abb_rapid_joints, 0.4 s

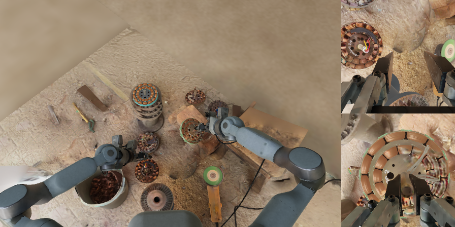R joints 22 45 -87 79 136 -24 10, 600 -158 262, 35 44 -83, 2 -89 -46, 13. L joints -1 -33 61 -103 -135 27 -31, 450 98 265, 21 -48 -85, 0 -87 49, 40. Camera 38 -19 1558, 45 -1 -89, -4 -100 -1
T_ROB_R: MoveAbsJ [22.0,45.0,-87.2,79.0,135.9,-24.2,10.0], vmax, fine, tool0;
T_ROB_R: g_MoveTo 12.8;
T_ROB_L: MoveAbsJ [-0.6,-32.7,61.3,-103.0,-134.9,26.8,-30.7], vmax, fine, tool0;
T_ROB_L: g_MoveTo 39.7;

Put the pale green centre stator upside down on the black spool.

T_ROB_R: MoveAbsJ [19.7,37.8,-84.7,82.6,136.8,-26.6,-6.0], vmax, fine, tool0;
T_ROB_R: g_MoveTo 0.0;
T_ROB_L: MoveAbsJ [2.9,-27.1,59.1,-100.3,-133.2,30.7,-9.6], vmax, fine, tool0;
T_ROB_L: g_MoveTo 40.4;
